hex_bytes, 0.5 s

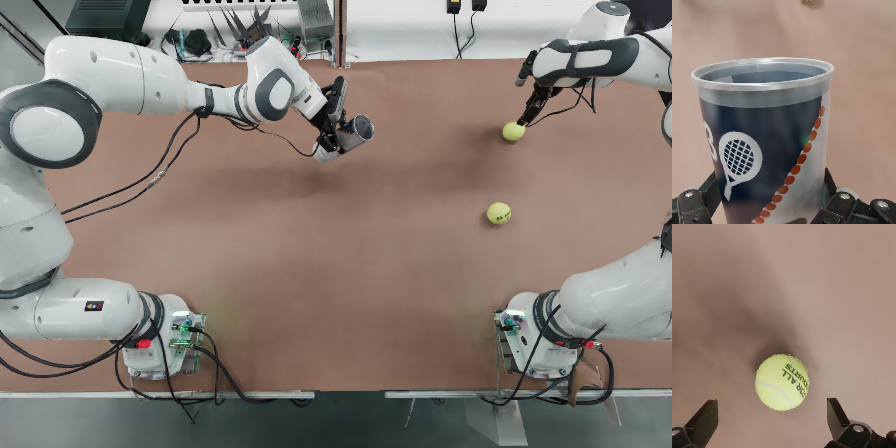R 611 818 690, 1 100 2, 50 -2 87, 86. L 19 771 555, 57 81 -13, -21 -1 -98, 74. Camera 936, -1 94 35, 100 1 0

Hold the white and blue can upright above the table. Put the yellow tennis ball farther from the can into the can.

7BC84788D80F7F97FD000A9A6F4A0C7BDC2F81F993
